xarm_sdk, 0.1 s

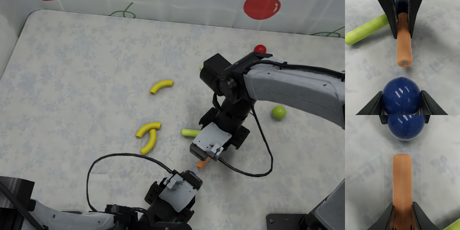R 177 -89 33, -37 26 -89, 59 80 -1, 16. L 101 -29 30, 71 -50 -49, -60 -80 -4, 34. Camera -20 -1 678, 41 1 -91, 1 -100 -1
right.set_servo_cartesian([176.6, -89.1, 32.5, -179.3, -27.0, 143.2])
right.set_gripper_position(142)
left.set_servo_cartesian([101.1, -28.7, 30.0, -175.3, -60.3, -40.8])
left.set_gripper_position(298)

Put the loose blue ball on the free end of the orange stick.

right.set_servo_cartesian([176.5, -88.9, 32.5, -179.3, -26.9, 143.2])
right.set_gripper_position(5)
left.set_servo_cartesian([101.2, -33.6, 34.9, -177.6, -61.2, -38.7])
left.set_gripper_position(199)
